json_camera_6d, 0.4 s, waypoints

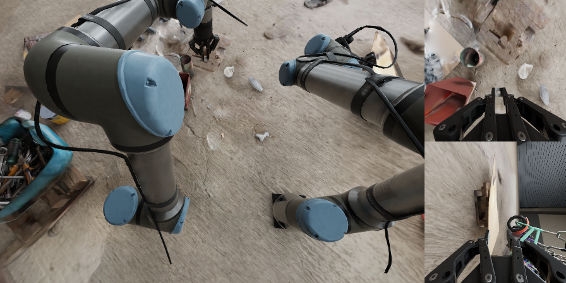R 632 -287 651, 91 10 39, 40 -23 -89, 45. L -33 -404 739, 3 31 95, 95 -29 7, 20. Camera 749, -3 -31 -95
{"right": {"position": [0.632, -0.287, 0.651], "rotation": [-0.003, -0.968, 0.250, 0.405, -0.230, -0.885], "gripper": 0.045}, "left": {"position": [-0.033, -0.404, 0.739], "rotation": [-0.302, -0.903, 0.306, 0.953, -0.294, 0.070], "gripper": 0.020}}

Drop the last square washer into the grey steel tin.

{"right": {"position": [0.670, -0.271, 0.706], "rotation": [0.044, -0.946, 0.322, 0.212, -0.306, -0.928], "gripper": 0.045}, "left": {"position": [-0.136, -0.444, 0.791], "rotation": [-0.295, -0.905, 0.308, 0.955, -0.286, 0.074], "gripper": 0.000}}
